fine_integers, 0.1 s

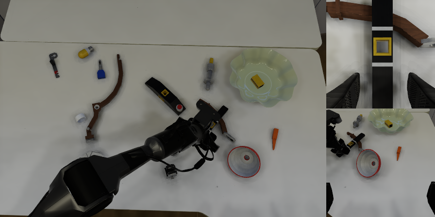R 105 -299 236, 85 9 -51, 9 -100 -2, 100. L 375 -120 25, 33 -35 -88, -60 -79 9, 49. Camera 106 -16 863, 38 3 -93, 9 -100 0
10467,-29903,23601,-26786,-1120,-15207,9951,37470,-12038,2473,26908,-8696,6337,4859

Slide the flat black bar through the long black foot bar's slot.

10468,-29905,23603,-26787,-1120,-15209,9953,37742,-11894,2386,26892,-8599,6320,4803
